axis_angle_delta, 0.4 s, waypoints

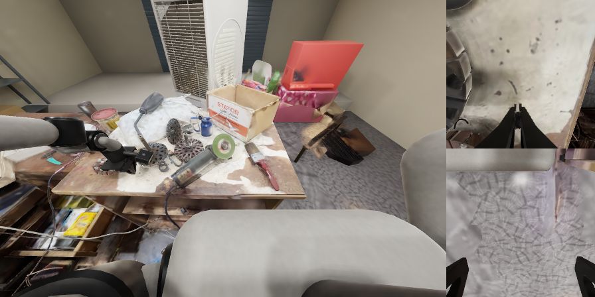R 121 -261 -209, -1 0 -100, 100 0 -1, 89. L 342 416 41, -2 0 -100, -100 0 2, 5. Base. Camera 64 59 459, 70 0 -72, 0 -100 0

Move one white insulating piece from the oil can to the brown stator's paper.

right position: 0.0 0.0 0.0
left position: -0.2 0.9 -1.1; rotation: 0.70 -0.60 -0.39 0.5; gripper: 0.1
base: 0.0 0.0 0.0
